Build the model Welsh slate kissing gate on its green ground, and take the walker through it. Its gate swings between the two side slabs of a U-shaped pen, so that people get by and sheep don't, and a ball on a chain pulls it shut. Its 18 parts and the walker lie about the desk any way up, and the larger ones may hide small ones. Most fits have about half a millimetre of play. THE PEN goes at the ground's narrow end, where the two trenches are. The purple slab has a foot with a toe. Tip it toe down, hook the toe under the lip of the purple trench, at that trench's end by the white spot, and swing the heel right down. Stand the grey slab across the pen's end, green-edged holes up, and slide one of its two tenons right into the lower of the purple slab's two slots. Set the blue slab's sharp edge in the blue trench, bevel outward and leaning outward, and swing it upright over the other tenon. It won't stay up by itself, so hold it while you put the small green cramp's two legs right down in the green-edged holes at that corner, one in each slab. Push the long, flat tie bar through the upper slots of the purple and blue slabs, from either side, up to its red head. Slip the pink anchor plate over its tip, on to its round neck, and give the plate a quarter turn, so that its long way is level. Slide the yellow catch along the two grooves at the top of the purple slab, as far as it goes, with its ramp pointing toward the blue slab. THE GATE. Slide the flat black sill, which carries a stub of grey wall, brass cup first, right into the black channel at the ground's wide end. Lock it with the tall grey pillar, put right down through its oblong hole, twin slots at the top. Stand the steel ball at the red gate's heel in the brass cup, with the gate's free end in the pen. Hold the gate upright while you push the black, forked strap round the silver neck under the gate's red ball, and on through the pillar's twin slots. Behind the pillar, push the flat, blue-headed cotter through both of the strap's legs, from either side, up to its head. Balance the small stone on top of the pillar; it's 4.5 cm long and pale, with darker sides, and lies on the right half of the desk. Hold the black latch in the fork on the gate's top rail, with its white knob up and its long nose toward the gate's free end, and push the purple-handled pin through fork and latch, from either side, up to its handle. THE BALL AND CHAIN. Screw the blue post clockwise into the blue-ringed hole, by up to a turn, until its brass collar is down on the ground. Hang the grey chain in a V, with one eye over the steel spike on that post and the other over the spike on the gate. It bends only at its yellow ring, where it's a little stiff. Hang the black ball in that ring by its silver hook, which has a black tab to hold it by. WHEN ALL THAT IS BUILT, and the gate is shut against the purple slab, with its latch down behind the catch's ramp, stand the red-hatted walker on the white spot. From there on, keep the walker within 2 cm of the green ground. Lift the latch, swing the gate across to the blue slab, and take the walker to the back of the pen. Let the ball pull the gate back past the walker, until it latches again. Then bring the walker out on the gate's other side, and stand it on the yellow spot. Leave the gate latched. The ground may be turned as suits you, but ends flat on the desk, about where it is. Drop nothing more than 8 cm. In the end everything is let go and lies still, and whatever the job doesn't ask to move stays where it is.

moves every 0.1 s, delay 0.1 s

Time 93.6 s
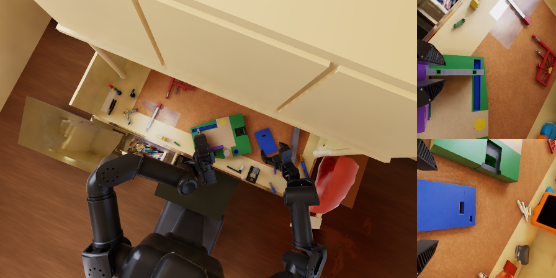C583 R582772274477571567594498535094e589714152 L493750272488587548597501522021e423667246

R502501503
R502500502
R502500502
R501500503
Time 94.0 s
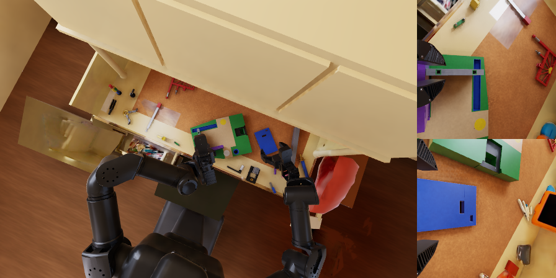C583 R582773275477571567594499534094e589715152 L493750272488587548597501522021e423667246

R501501503
R501500503
R502500502
R502500502499500501500
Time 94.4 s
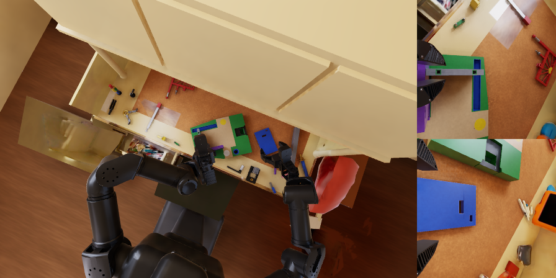C583 R582774275477571567594499534094e588715153 L493750272488587548597501522021e423667246

R501500502
R502499502
R502499501
R502499501
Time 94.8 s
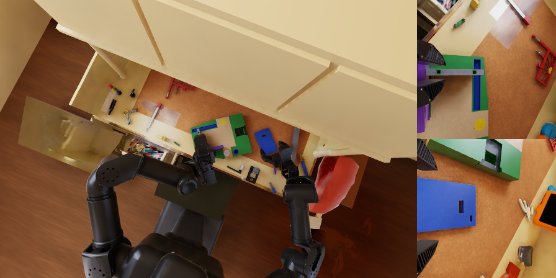C583 R582775276476571566594500534094e588715154 L493750272488587548597501522021e423667246

R501498501
R502498501
hold
hold
hold
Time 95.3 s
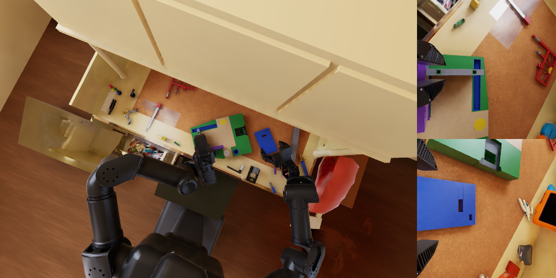C583 R582774276476571566594500534094e588715154 L493750272488587548597501522021e423667246

hold
R498504503
R497507506
R496509506
R497507505
R497506505
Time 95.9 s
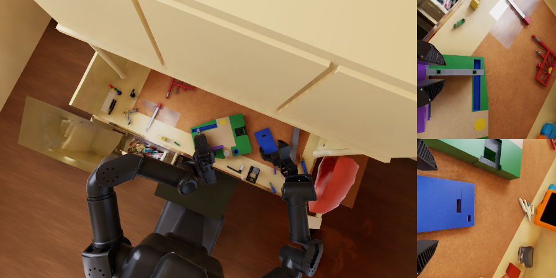C583 R581777278476571566594500534094e586716156 L493750272488587548597501522021e423667246

R498505505
R498505504
R498505504
R498504504
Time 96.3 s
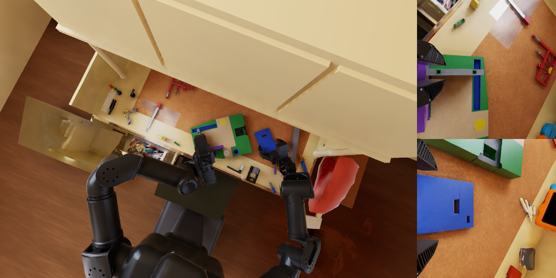C583 R581779280476571566594500534094e585717158 L493750272488587548597501522021e423667246

R498504503
R499503503
R499503503
R499503502
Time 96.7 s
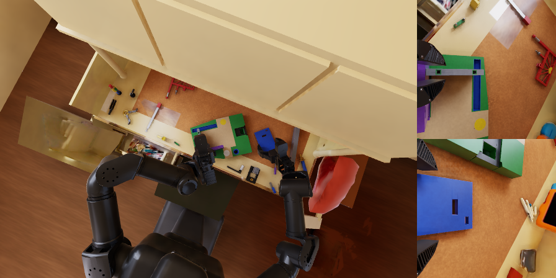C583 R580781281476571566594500534094e584717160 L493750272488587548597501522021e423667246

R498503502
R498503502
R499502501
R500501501
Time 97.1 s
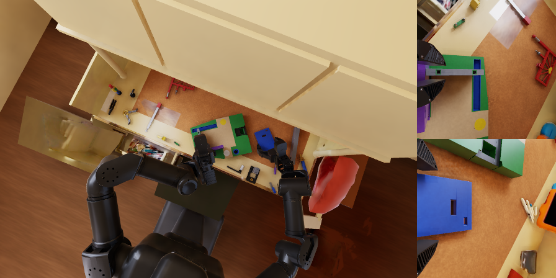C583 R580782282476571566594500534094e583718161 L493750272488587548597501522021e423667246

R499502502
R499502502
R499502502
R500501502
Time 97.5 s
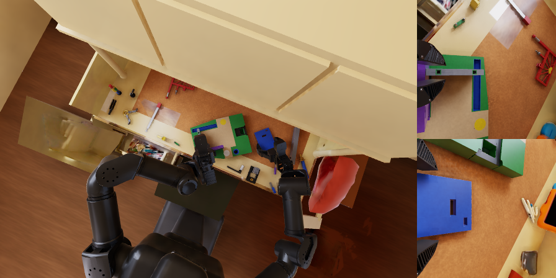C583 R579782282476571566594500534094e583718161 L493750272488587548597501522021e423667246

R498502502
R499502502
R499502502
R499502502
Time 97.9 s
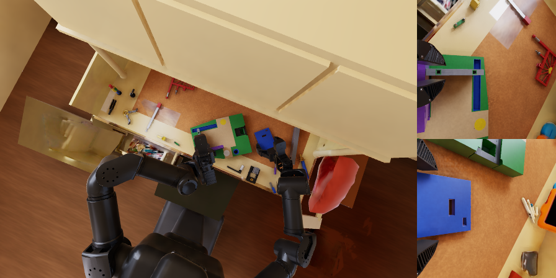C583 R579783283476571566594500534094e582718162 L493750272488587548597501522021e423667246

R499501502
R499501501500500499460
R500500501500500499460
R499500500500500500460
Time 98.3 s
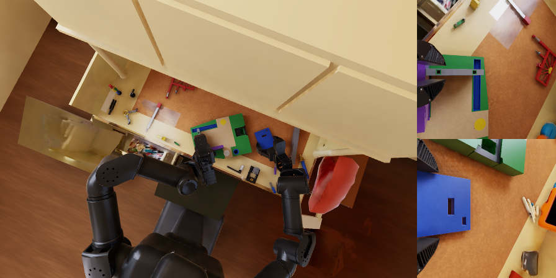C583 R579783284477571566594499534088e582718163 L493750272488587548597501522021e423667246

R499501499500500500460
R499501499500500500460
R499501499500500500460
hold
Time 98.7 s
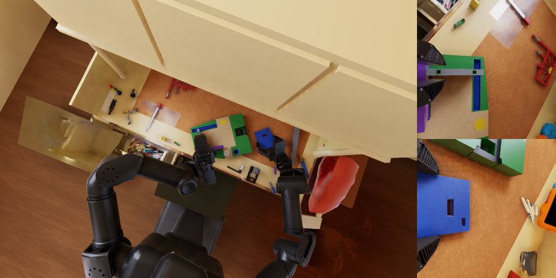C583 R579783284477571566594499534086e582718162 L493750272488587548597501522021e423667246

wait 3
R500495500
R500489500
R501489501
R502485503
R501482503
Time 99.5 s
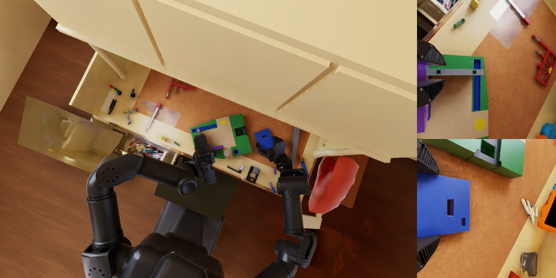C583 R579782283477572565594500534086e583717162 L493750272488587548597501522021e423667246

R501478504
R501481505
R502482504
R501481503
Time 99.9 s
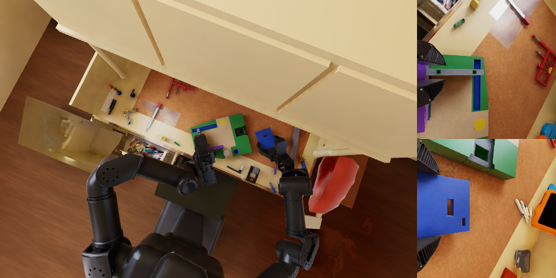C583 R579777283477572565594500534086e584716162 L493750272488587548597501522021e423667246

R501484504
R501490504
R501495503
R501495503
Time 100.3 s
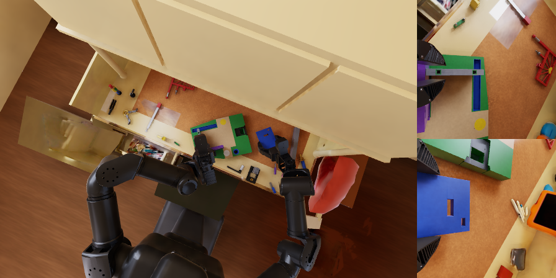C583 R579774283477572565594499534086e584715162 L493750272488587548597501522021e423667246

R501495503
R501495503
R501496502
R500497501
hold
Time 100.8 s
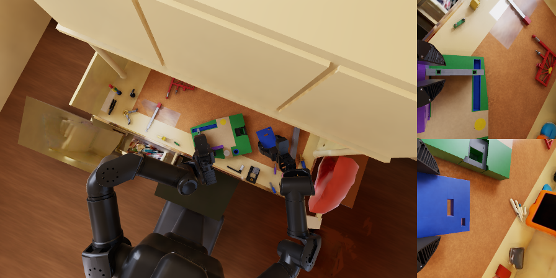C583 R579773283477572566594499534086e585714162 L493750272488587548597501522021e423667246

hold
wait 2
R497496499502498499490 L500494499500502499509
R495492498503496499490 L500488499500504497509
R495495497502496499490 L500489500500503497507
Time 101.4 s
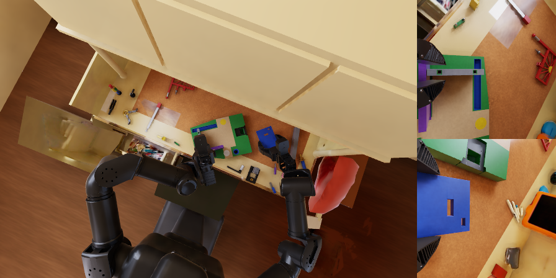C583 R578771284476570567593498536086e585714161 L493749271490587548598500520025e422666246

R493496495504495498490 L501490499500505497500
R490495494506493497490 L502490498500508495500
R489496492506493497490 L501488499500509494500
R490498494504494498490 L500492499499507496500
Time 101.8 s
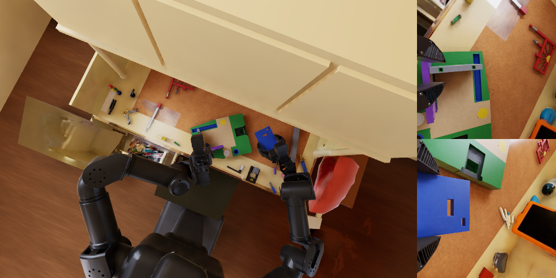C583 R575767282473566570590492543086e587714156 L494745271500588548599494511030e415664245

R490498494503495499490 L500493499500505497500
R488497494503495498490 L500493499500505496500
R488496493504495498490 L500492499500506496500e481505498
R487496493504495498490 L500492499500506496500e481506498
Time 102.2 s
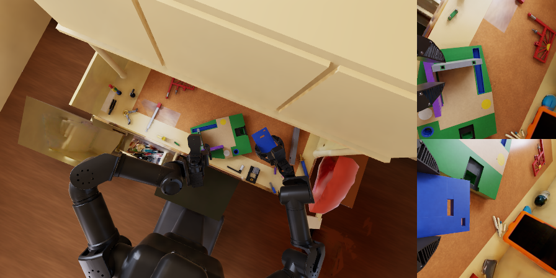C583 R571764281469562572586487549086e589714152 L494741271509588548599489503030e408664244

R488497492504495498490 L500494497499505496500
R490497494503496499490 L500496498499504497500
R491499494502496499490 L501495499500504498500
R489498494503496498490 L501494499500504497500
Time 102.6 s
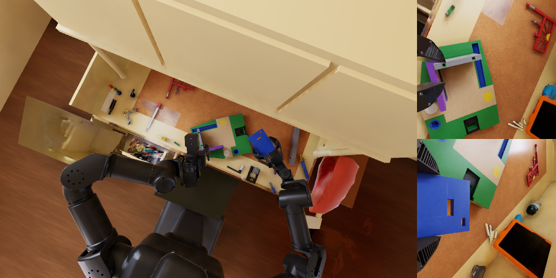C583 R567762278466558574583482553086e590714149 L494739270516587546599484496030e402665243

R487497492503496498490 L500493498500505497500
R486497492503496499490 L500494498500505497500
R487497493503496499490 L501494499500505497500e487508498
R488497493503496498490 L500494499500504497500e486509498
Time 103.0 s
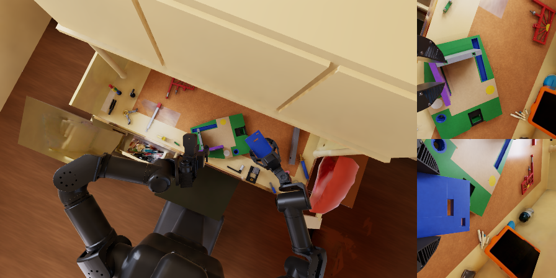C583 R562759276463555574579478557086e591714146 L495737269523587544597480488030e397665242

R490498494503496498490 L500496498499503497500
R489499494502496499490e499505494 L500497498500504497500
R488499493502496499490e499506493 L500497498500504498500
R486497493503497499490 L500496498500504498500
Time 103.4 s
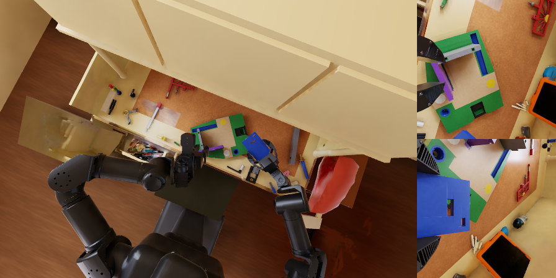C583 R558757274460553575576473560086e591715143 L495735268529586543596476483030e392668241

R485497492503496499490 L500495498500504497500
R487497492503496499490 L499495499500504497500e488508497
R487497493503496499490 L500495499500504497500e489508497
R487498493503496498490 L500497498499504497500
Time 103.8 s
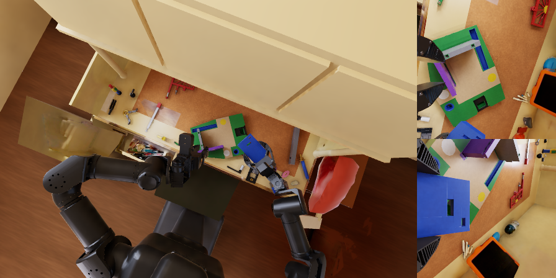C583 R553755271457550575572469562086e592715141 L495733267535584541593472477030e389669240

R490499494502497499490 L500497499500503498500
R490500494501498499490 L499497499500503498500
R488499493502497499490 L500496498500504498500
R486498492503496499490 L500496499500503497500
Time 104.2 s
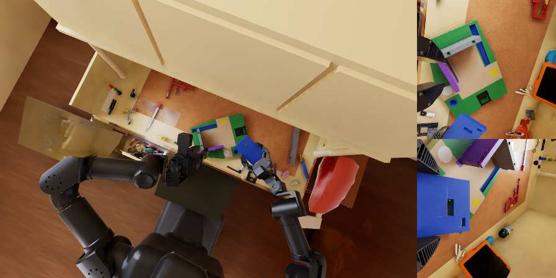C583 R548753269454548575569465564086e592715139 L495732266540583538591469472030e386670239

R487499492503496498490 L500496499500504497500
R486499493502496498490 L499496499500504498500
R486499493502497499490 L500495500500504497500
R486498492503497499490 L500495499500504497500e492507497
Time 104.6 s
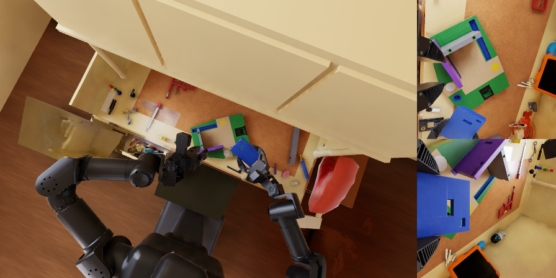C583 R543751267451545575565461566086e592715138 L496731265545582535588466467030e383671237

R489500493502497499490 L499497500500502498500
R489500494502496499490 L500499499500503498500
R488499493503496499490 L500499498500504497500
R486500492503496499490 L499498499500504497500
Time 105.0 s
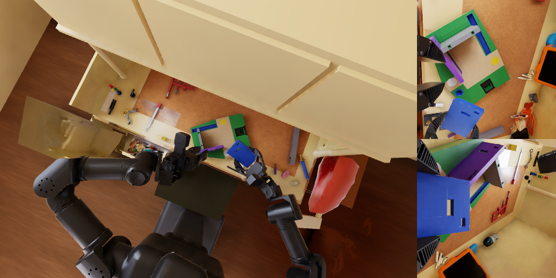C583 R539749265449543574561457567086e593715136 L496729264550580533584463462030e380672236

R486500492503496498490 L499498498500504498500
R486499492503496498490 L499498499500504497500
R486499492503496499490e497506496 L500498499500504497500
R486500493503496499490e497507496 L499498499499504498500
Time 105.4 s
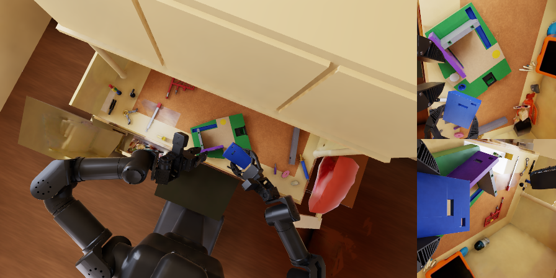C583 R533748262446540574556452568086e593715135 L496729263556578529580459456030e377673234

R485499493503496499490 L499498498499504497500
R485498493503495499490 L499498500500504496500
R485499492503495499490 L499499499500505497500
R486501492504496498490 L499500498500505497500
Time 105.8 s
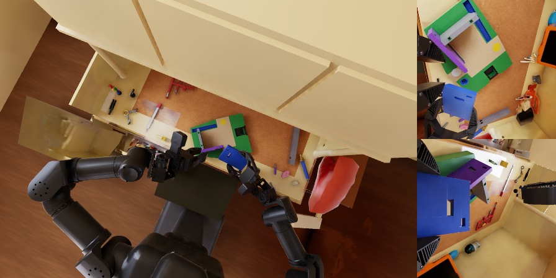C583 R528747259442538572551448568086e592716134 L496728262561575525575455451030e375674233

R486501492504495498490 L499499498500505497500
R487501492503495499490 L499500498499504497500
R487501493504495498490 L499500499500505496500
R486502493505494498490 L499501498500507496500
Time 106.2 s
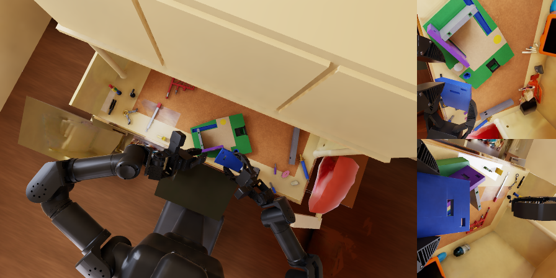C583 R523746257438535570544442568086e592717134 L497727260567572519568452445030e373675232

R485502492505494498490 L498502497499507496500
R486504493504494498490 L499502498499506496500
R490503495503496499490 L498502499500504497500
R491504495504494498490 L499504497500507495500
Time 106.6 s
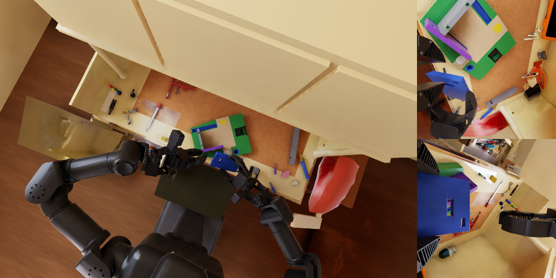C583 R517745254433531567537435567086e591718134 L497727259573568512559447439030e371676230

R489504494507492497490 L499505495499511493500
R491505496505494498490e494510503 L498506498499508496500
R494506498503496499490e494510502 L498508498499509495500
R495507498503496499490 L499509495499513492500e500512501
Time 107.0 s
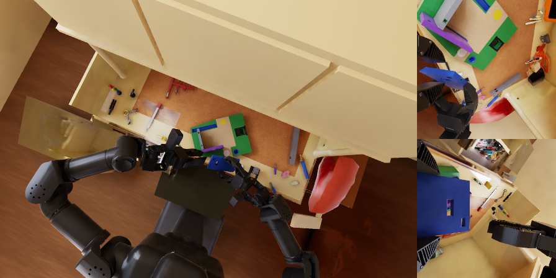C583 R514746252428529563528429564086e590720135 L497728257579561501545443432030e370678230

R497506498502498499490 L498509498499508495500e500511501
R499505499 L499508499499506496500
R499503500 L500507497499508495500
R499503500 L500510498499508496500
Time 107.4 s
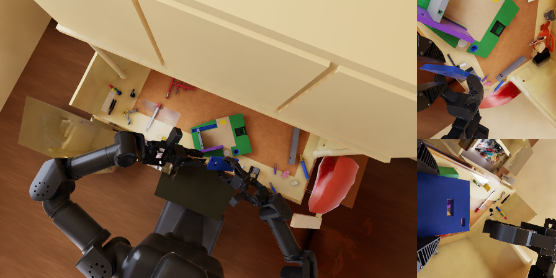C583 R513747251427528562526427563086e589721135 L497731255584554489530439427030e371681230

R499503499 L500509499500506497500
R499503499 L500508499499504497500
L500507499499504497500
L500508499499504498500
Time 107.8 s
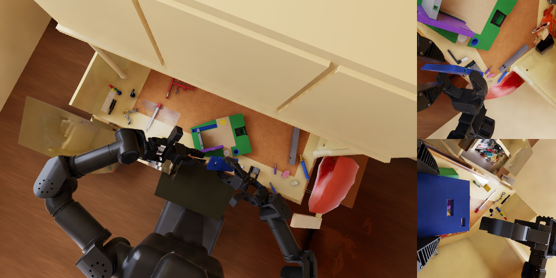C583 R513747251427528562526427563086e589721135 L497733254585549481519437425030e372683231

L500507500500504498500
L500506500500504498500
L500505500499503498500
L500505500
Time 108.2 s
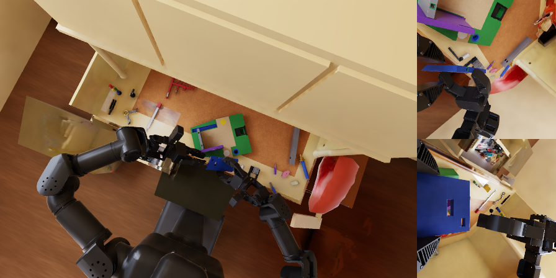C583 R512748251427528562526427563086e589721135 L498735254586546476512436424030e373684232

L500505500500501499500
L501504499
L501505500
L500504500
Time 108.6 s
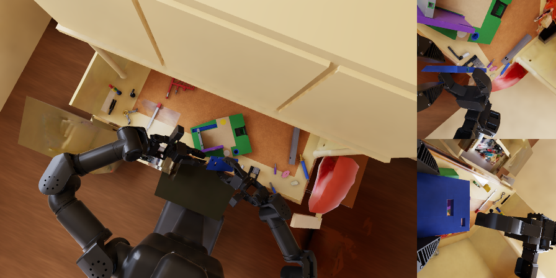C583 R512748251427528562526427563086e589722135 L498736254586544475510436424030e374684233

L500504500
L500504500
L500505499500501500500
L500504499
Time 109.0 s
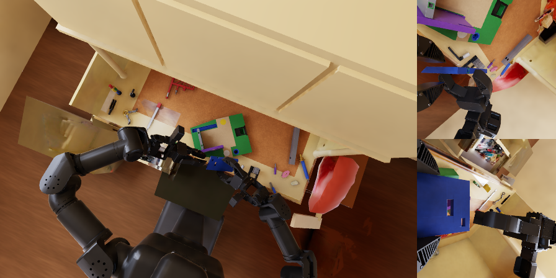C583 R512748251427528562526427563086e589722135 L498737253586544474510436423030e374685233

L501504500
L501504500
L500505500499501500500
L500504500
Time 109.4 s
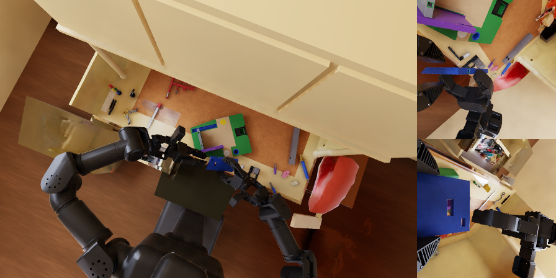C583 R512748251427528562526427563086e589722135 L499738253586544473509436423030e375685234

L500503501
L499502500
L499502500
L499502500
L499502500
hold
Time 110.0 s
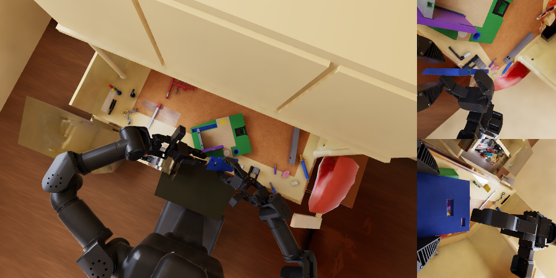C583 R512748251427528562526427563086e589722135 L499739253586544473508436424030e375685234

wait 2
L504502499
L507504498
L509504497
L508504498
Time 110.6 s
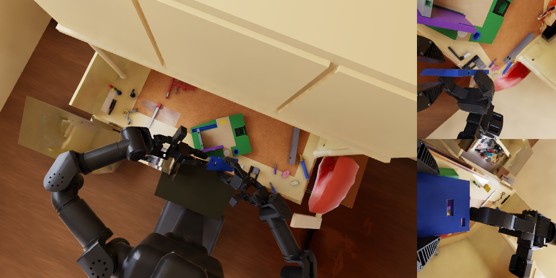C583 R512748251427528562526427563086e589722135 L500740253586544473509436424030e376686235

L507503498
L507503498
L505501499
L504501499
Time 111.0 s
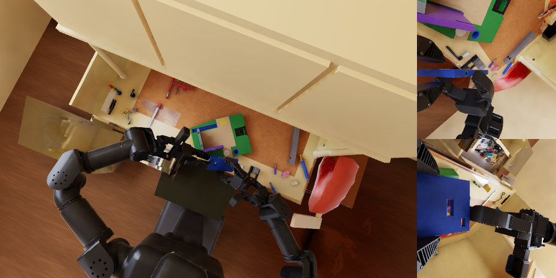C583 R512748251427528562526427563086e589722135 L503741252586544473509436424030e378686236

L504502499
L505502498
L505502498
L504502498501499500500
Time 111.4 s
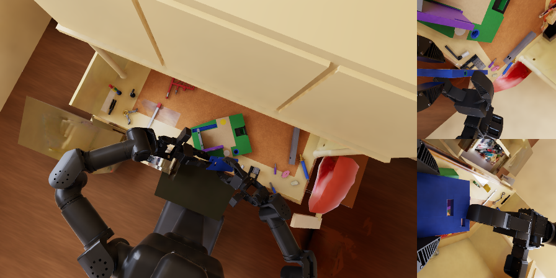C583 R512748251427528562526427563086e589722135 L504742252586544473509436424030e379686236

L504502499
L503501498
L504501498
L504501499
